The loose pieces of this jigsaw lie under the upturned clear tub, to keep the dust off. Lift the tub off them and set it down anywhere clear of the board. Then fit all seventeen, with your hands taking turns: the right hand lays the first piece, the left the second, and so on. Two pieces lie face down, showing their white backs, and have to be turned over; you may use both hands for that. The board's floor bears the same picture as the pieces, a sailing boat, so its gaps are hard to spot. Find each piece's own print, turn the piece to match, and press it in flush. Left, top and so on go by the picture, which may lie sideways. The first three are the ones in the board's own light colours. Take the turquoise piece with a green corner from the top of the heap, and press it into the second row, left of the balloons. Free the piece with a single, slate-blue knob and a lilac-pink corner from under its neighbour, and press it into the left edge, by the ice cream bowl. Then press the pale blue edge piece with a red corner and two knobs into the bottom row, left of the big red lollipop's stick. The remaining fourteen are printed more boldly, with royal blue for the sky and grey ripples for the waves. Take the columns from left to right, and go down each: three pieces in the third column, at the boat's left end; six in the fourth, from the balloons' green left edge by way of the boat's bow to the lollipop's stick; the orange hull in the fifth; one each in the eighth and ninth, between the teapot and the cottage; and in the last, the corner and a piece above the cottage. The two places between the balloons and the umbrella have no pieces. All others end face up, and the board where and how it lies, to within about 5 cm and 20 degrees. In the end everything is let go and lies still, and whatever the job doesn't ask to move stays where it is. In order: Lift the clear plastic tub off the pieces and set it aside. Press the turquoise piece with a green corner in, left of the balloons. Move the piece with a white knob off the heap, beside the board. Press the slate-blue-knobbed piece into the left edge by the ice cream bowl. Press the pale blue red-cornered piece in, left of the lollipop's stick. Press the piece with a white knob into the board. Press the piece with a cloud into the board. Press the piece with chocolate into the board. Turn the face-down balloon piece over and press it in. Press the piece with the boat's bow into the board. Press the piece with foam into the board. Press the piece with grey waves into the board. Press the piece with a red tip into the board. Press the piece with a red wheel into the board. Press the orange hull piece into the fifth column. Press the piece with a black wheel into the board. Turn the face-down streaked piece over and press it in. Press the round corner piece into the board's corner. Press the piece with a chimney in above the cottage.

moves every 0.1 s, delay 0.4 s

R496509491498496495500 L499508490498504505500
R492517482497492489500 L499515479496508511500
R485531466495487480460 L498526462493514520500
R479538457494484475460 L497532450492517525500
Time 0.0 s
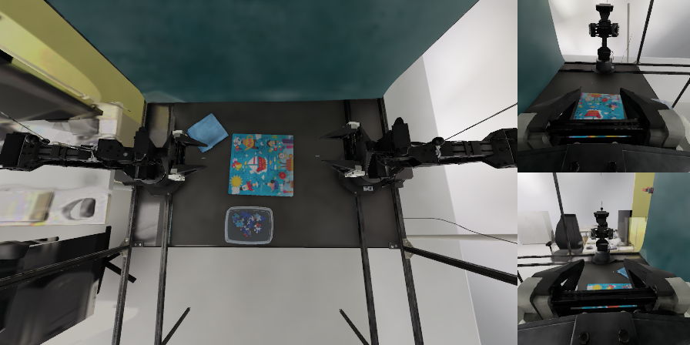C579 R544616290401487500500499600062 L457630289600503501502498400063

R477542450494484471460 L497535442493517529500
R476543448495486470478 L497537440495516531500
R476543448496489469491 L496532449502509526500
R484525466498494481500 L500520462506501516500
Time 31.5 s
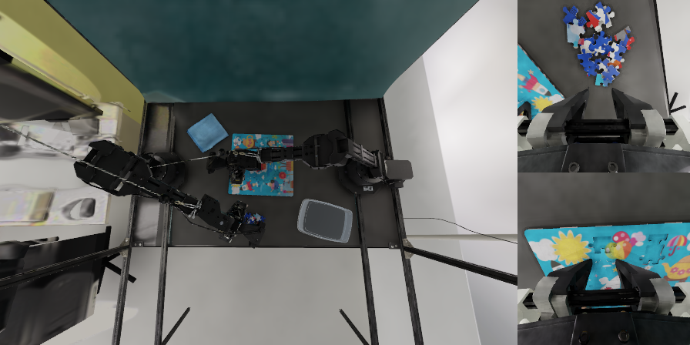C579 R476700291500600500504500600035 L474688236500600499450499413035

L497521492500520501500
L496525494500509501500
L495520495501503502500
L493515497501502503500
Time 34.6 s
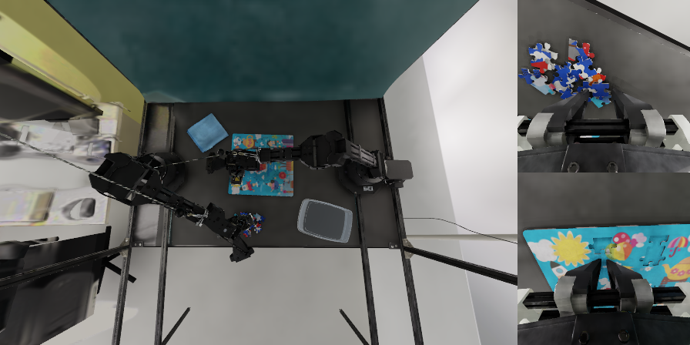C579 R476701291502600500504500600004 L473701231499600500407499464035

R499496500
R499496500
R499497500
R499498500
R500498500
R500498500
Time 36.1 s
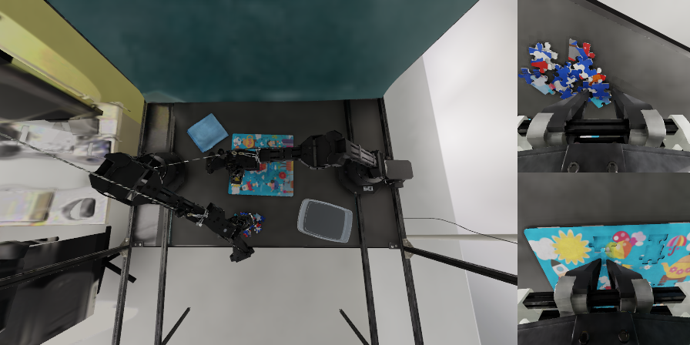C579 R476700291502600499503500600004 L473701231499600500407499464032

L500500500500500500493
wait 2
L501489500
L501478500
L520472506
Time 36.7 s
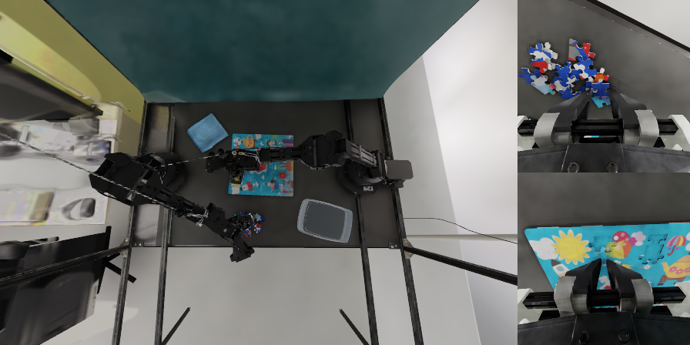C579 R476700291502600500503500600004 L473701231499600500407499464025

L541467511498499497490
L558476520498498497490
L566489528499497498504
L566496528
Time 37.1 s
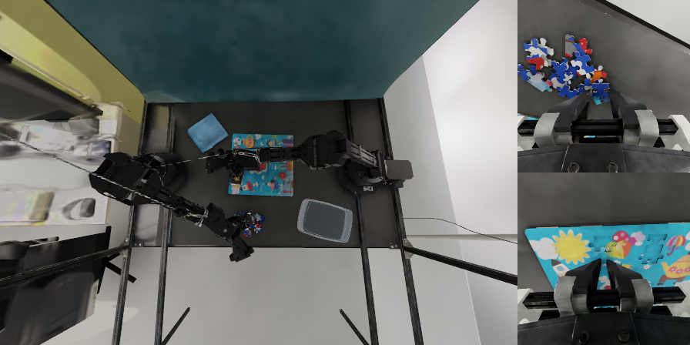C579 R476699291502600500503500600004 L472699232496600501407497464025

L564496526499500499490
L553501520
L543506516499501498504
L526509509
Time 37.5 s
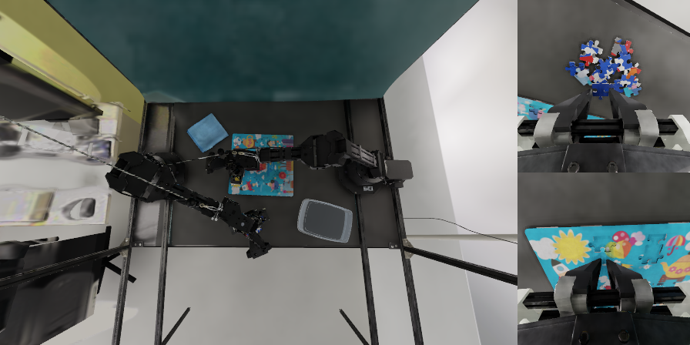C579 R476699291502600500503500600004 L490693237497600500407497463025

L513510504499500498490
L507503501
L506496501499501497504
L506493501
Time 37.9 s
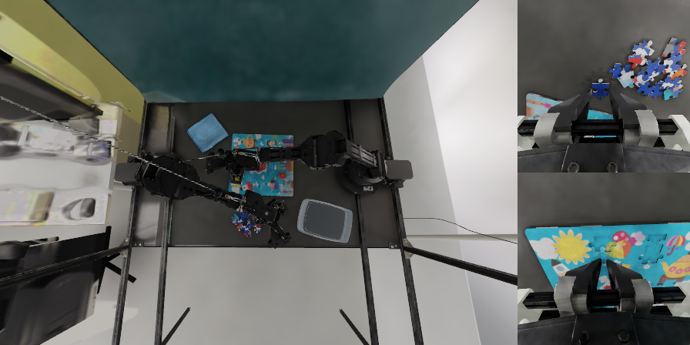C579 R476699291502600500503500600004 L506697244496600500407497463025

L505493501499500498490
L504493501
L505493501499500498504
L505493502
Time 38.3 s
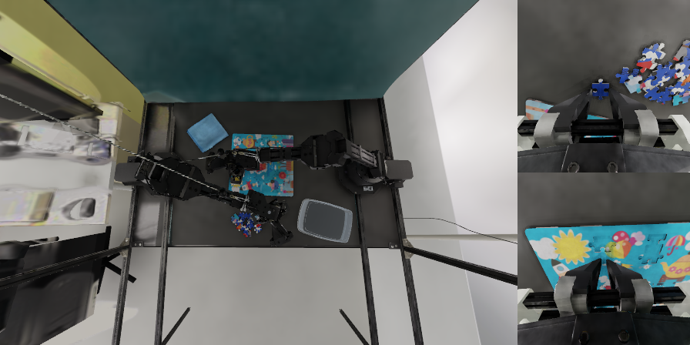C579 R476699291502600500503500600004 L508700244497600500407497463025

L504494502500500498490
L503495501
L502495500500500499504
L502495500
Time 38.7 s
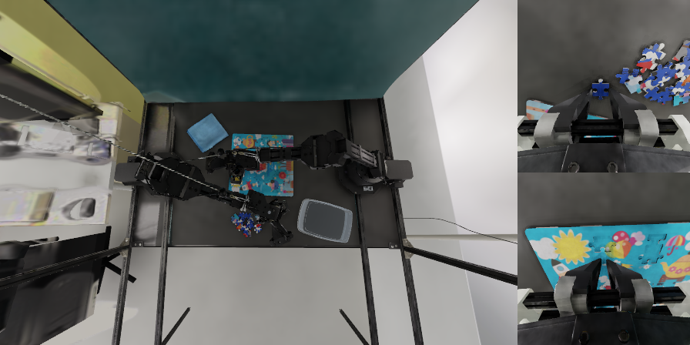C579 R476699291502600500503500600004 L508700244497600500407497464025

L501496500500500499490
L500497500
L500498500500500500504
hold
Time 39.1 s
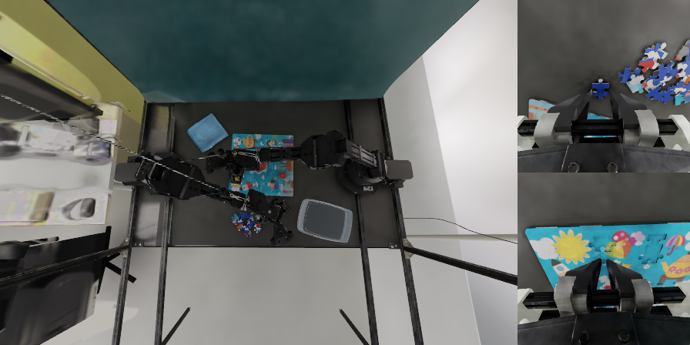C579 R476699291502600500503500600004 L509700244498600499407498464025

L499500500500500500490
hold
L500499500500500500504
hold
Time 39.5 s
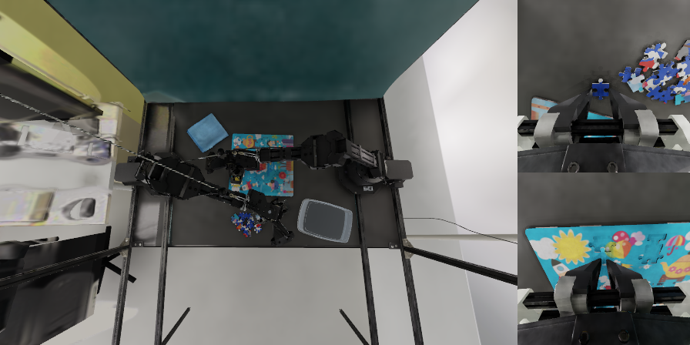C579 R476699291502600500503500600004 L509699244498600499407498464025

L499501500500500500490
L499501500
L499501500500500500504
L499501500
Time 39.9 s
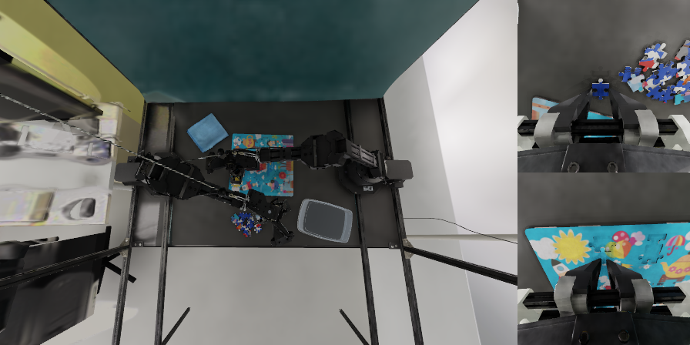C579 R476699291502600500503500600004 L509699244499600499407498464025

L499502500500500501490
L499505500
L499510500500500500504
L499512500
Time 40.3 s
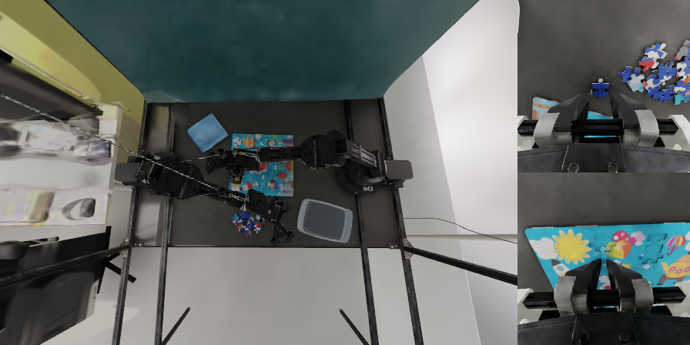C579 R476699291502600500503500600004 L509698244499600499407499464025

L499513500500500501490
L499511500500500501514
L498510501500500501511
L497510501501500502506
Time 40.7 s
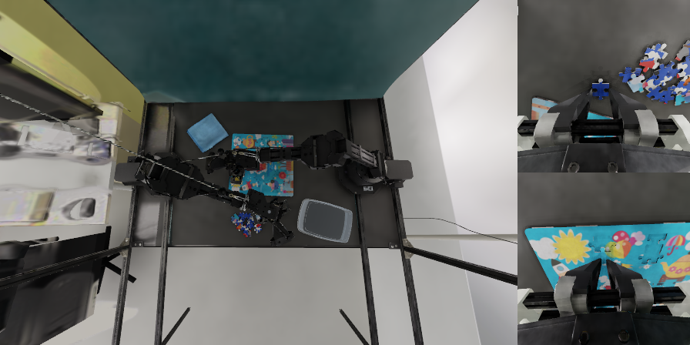C579 R476699291502600500503500600004 L509699244499600499407499464025

L498510501
L498508501
L498508500
L499507500
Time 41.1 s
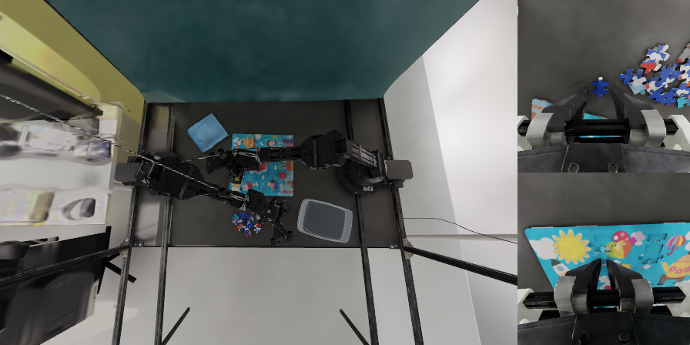C579 R476699291502600500503500600004 L510700244500600499407500464036

L500505500
L500495500
L500486500
L501482499
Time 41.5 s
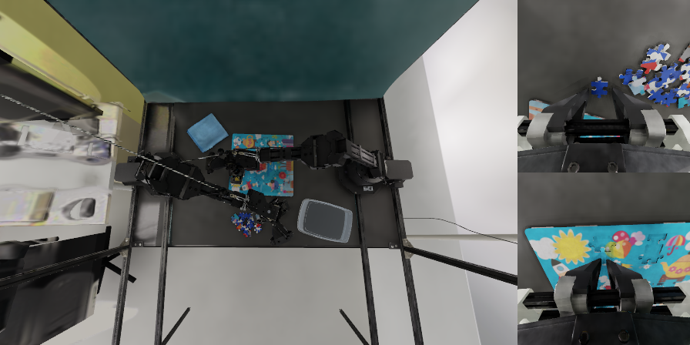C579 R476699291502600500503500600004 L509701244499600499407499464035

L503479499
L503481499
L504484498499500497500
L504486499499500497500
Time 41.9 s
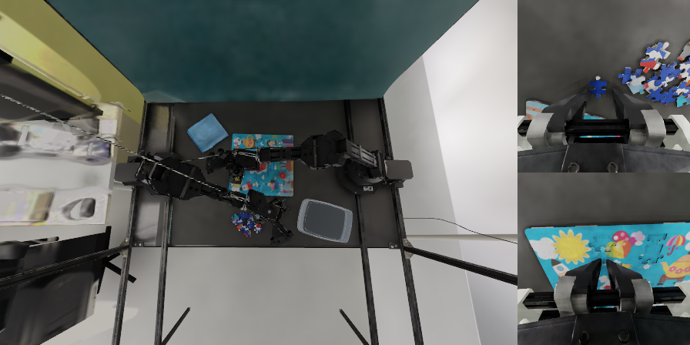C579 R476699291502600500503500600004 L508701245497600500407497464035

L504486498499500497500
L504486498499500497500
L505486499499500497500
L504489499
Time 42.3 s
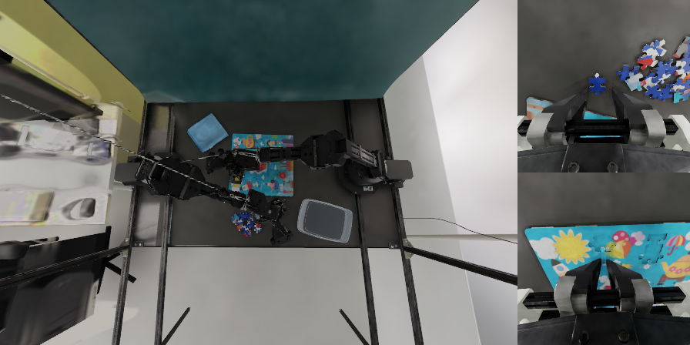C579 R476699291502600500503500600004 L508700245496600501407496464035

L502494499
L501497500
hold
hold
hold
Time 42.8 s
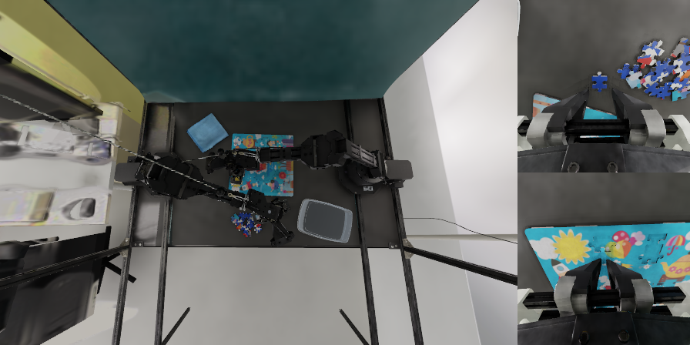C579 R476699291502600500503500600004 L509697245498600500407498464035

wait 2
L497490499500502500500
L494479499499504500500
L473481494499519500500
L452491490500533500500
L438501486501542501500
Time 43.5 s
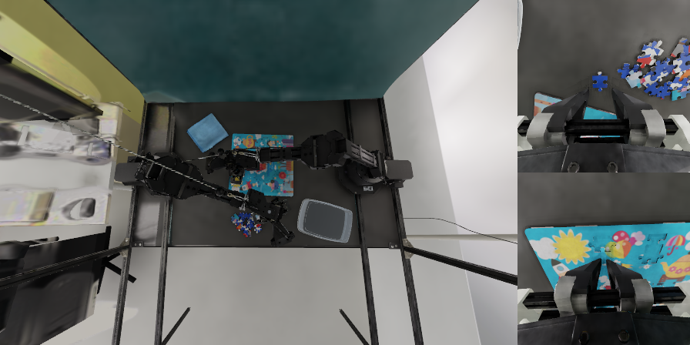C579 R476699291502600500503500600004 L509696245498600500407498464035

L432507482501545501500
L432510484501545502500
L434511488501544502500
L447519492501534502500
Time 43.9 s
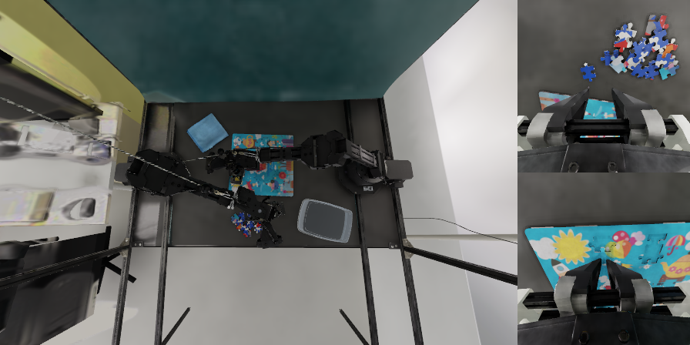C579 R476699291502600500503500600004 L500689244500600499400500490035

L458527494501526503500
L474532498501514503500
L484531499501505503500
L490524501502501503500
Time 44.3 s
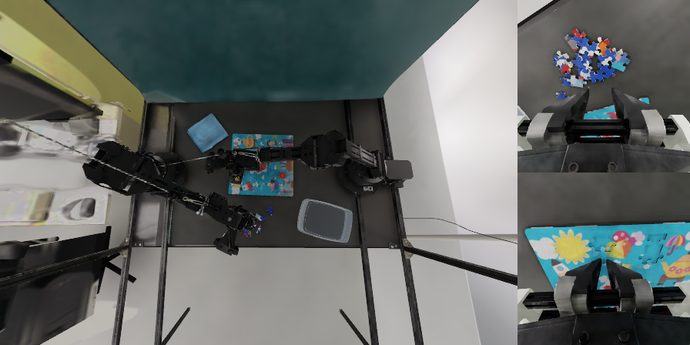C579 R476699291502600500503500600004 L479688239501600499411501545035

L491519501502501504500
L490518502502501505500
L490517502502501505500
L490517502502500505500
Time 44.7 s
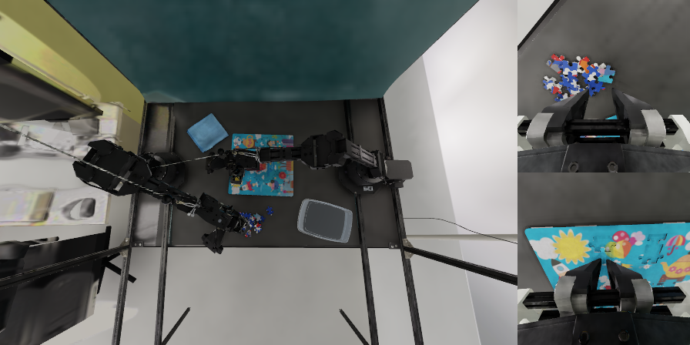C579 R476699291502600500503500600004 L473693237502600498419503559035

L490517502502500505500
L492512501502500503500
L495507500
L497504500
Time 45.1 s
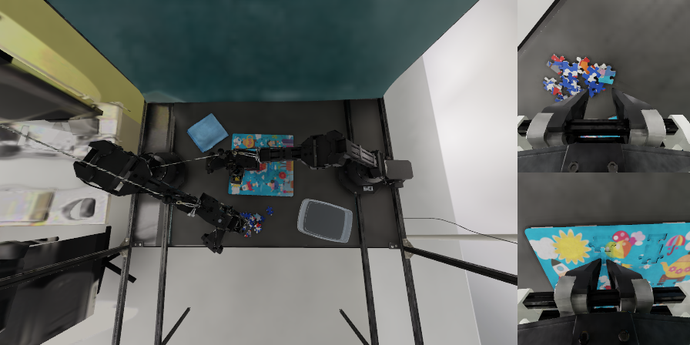C579 R476699291502600500503500600004 L473694237503600498419503559035

L499502500
hold
hold
hold
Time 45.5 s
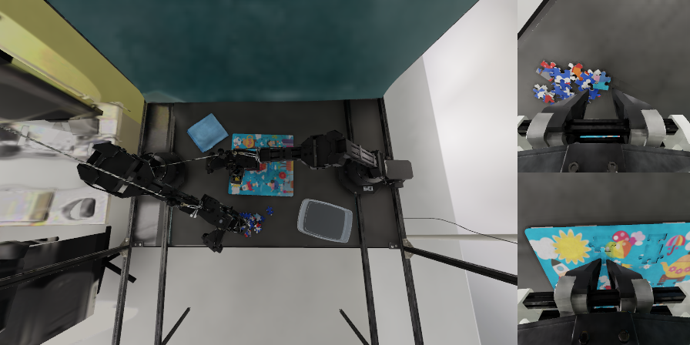C579 R476699291502600500503500600004 L471698238499600500420499559035

hold
L500500500500491500500
L500500500500483501500
L499500500500470501510
L500499500499460500510
L501498499499454500506
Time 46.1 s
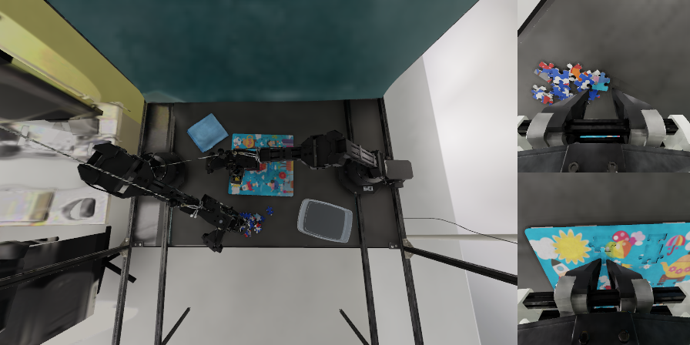C579 R476699291502600500503500600004 L470698238499600500419499559035

L500498498500453500500
L500498499500453500500
L501498499500453499500
L501498499500453499500
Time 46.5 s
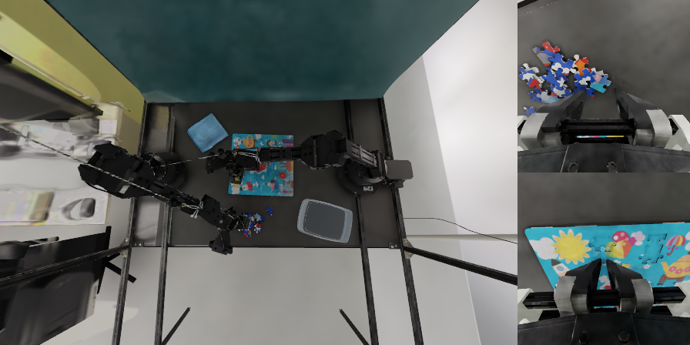C579 R476699291502600500503500600004 L470698238498600500404498527044

L501498499500453499500
L501498499499453499500
L501498499499453499500
L501497499500453499500
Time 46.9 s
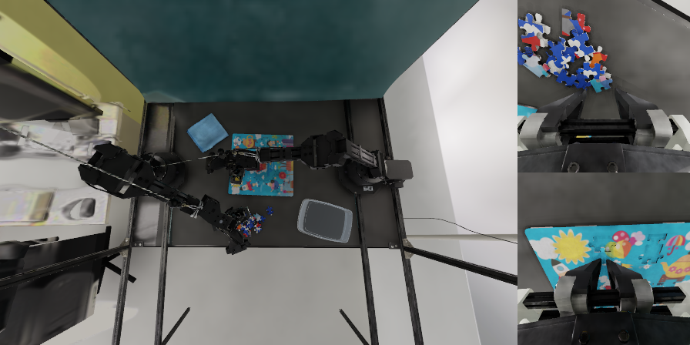C579 R476699291502600500503500600004 L469698238498600500409498458045

L501497499500453499500
L501497499500453499500
L501497499499453499500
L501497499499453499500
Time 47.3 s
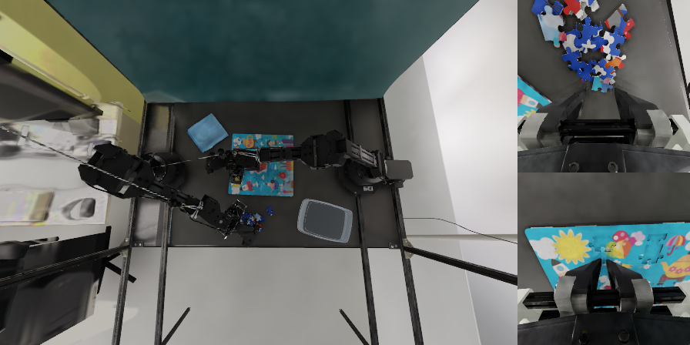C579 R476699291502600500503500600004 L469699237499600500452499412045

L501497500500453499500
L501497500500453500500
L501497500500453499500
L501496500500453499500
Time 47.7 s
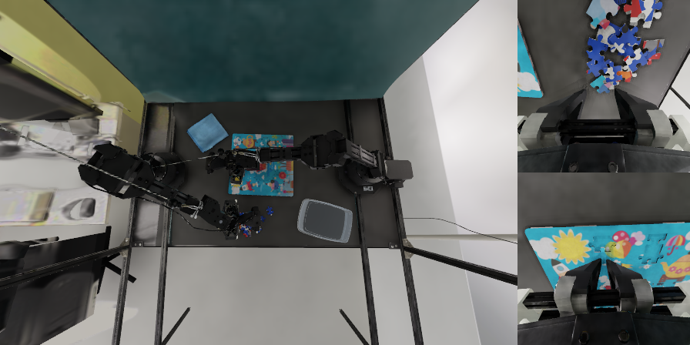C579 R476699291502600500503500600004 L469699237499600500513500401045

L501496500500453499500
L500496500500454499500
L501496500500453499500
L500495500500453499500
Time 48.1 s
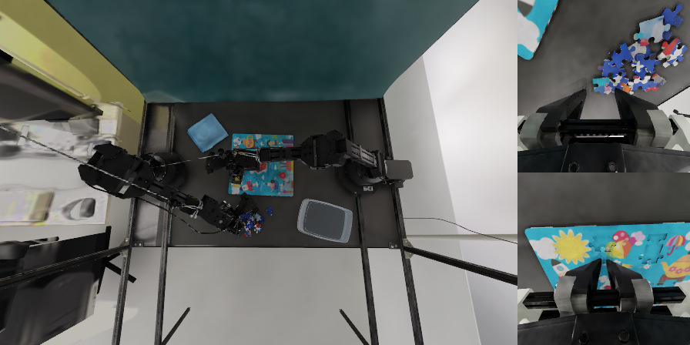C579 R476699291502600500503500600004 L469699237499600500563501423045

L501495500500453499500
L500495500500454499500
L500494499500455499500
L500494499500461499500
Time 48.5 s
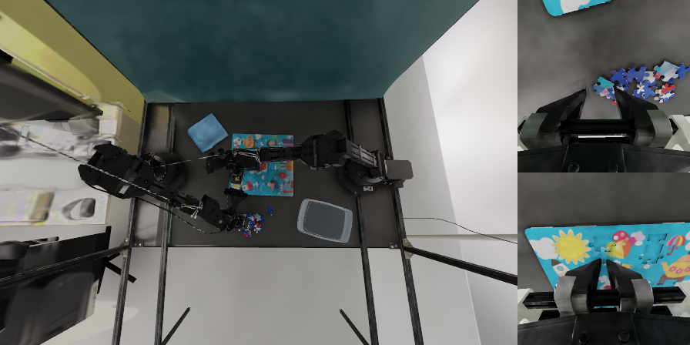C579 R476699291502600500503500600004 L469699237498600501597502475045

L500494499500467499500
L501494499500476498500
L501494500500483498500
L500495500500492499500
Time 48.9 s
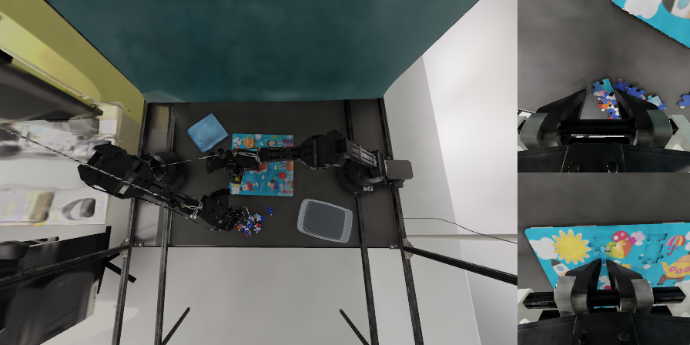C579 R476699291502600500503500600004 L469699237498600501591501542045

L501495500
L501495501
L500495500
L500495500
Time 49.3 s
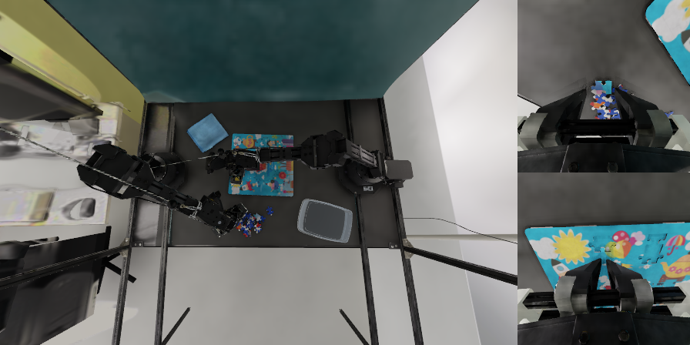C579 R476699291502600500503500600004 L469699237498600501575500566045

L501495501
L500496500
L500498500
hold
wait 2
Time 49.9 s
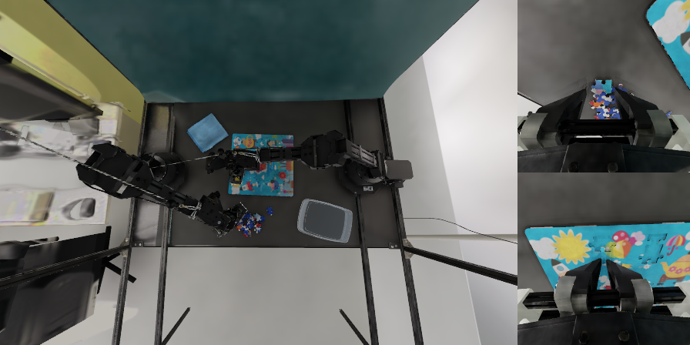C579 R476699291502600500503500600004 L469698237499600501573500568045

hold
L500503500
L501506501
L501510501
L500513501
L499512501
L498509501
L499507501
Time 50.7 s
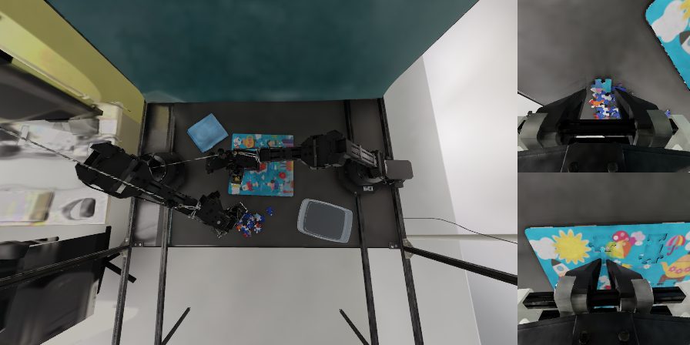C579 R476699291502600500503500600004 L469698236500600501573500568045

L499506502
L498506501
L498506501
L499505502
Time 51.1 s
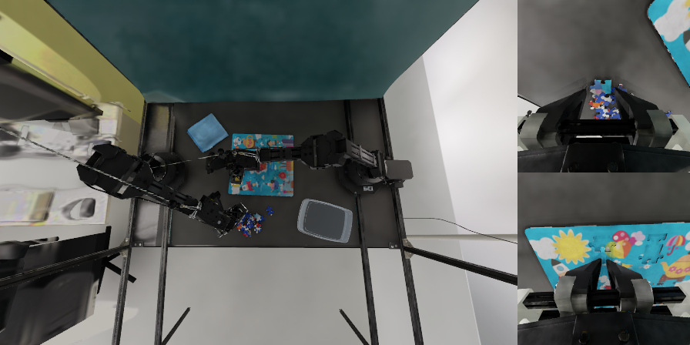C579 R476699291502600500503500600004 L469699236500600500573500568045

L500503501
hold
hold
hold
hold
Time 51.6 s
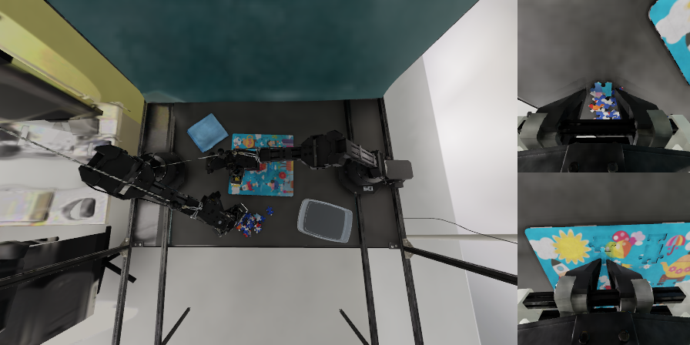C579 R476699291502600500503500600004 L469701236499600501573500568045

R502487499
R505473498
R529471490500504500534 L500500500499499500481
R553477483500507501534 L500500500499499500481
R569486475500508501522 L500499500500500500490
R575492472500507500505 L500500500500500500494
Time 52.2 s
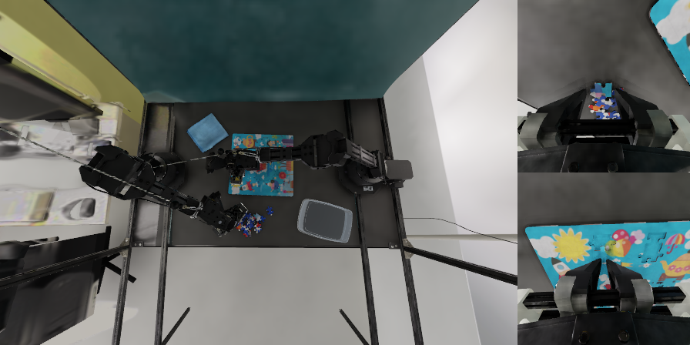C579 R477697291502600500503500600004 L469701237499600501573500568045

R577496471500507499500 L501487501500502500494
R578497472501507499500 L502475502500504500494
R578497471501506499500 L514470508500520499504
R577497471500505499500 L527470513499535498500
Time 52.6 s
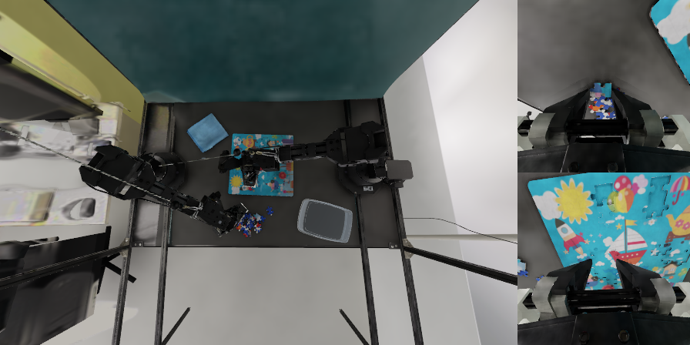C579 R491689288501600500511500599036 L469701236499600501573500568033

R577496470500504498500 L534479518498543498500
R577496469501503497500 L537486521498546498500
R575496465501500497500 L536494520499547498500
R573498461501497497500 L535496520499547498500
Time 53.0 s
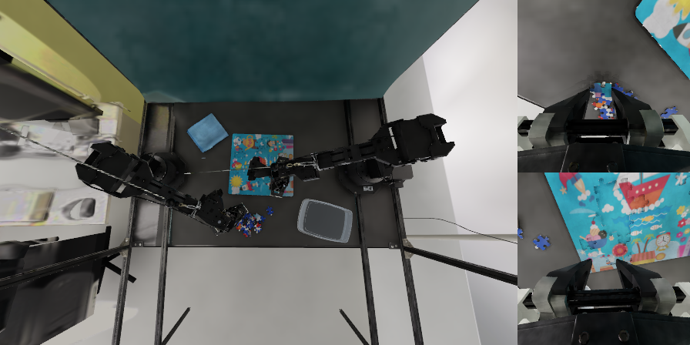C579 R522684276500600500522500598036 L469696238497600502584502554033

R567500455501493496500 L535496519499547498500
R562503450502490496500 L536496519499547498500
R551505452502489496500 L536496520500547498500
R541507457503490496500 L536495519500547498500
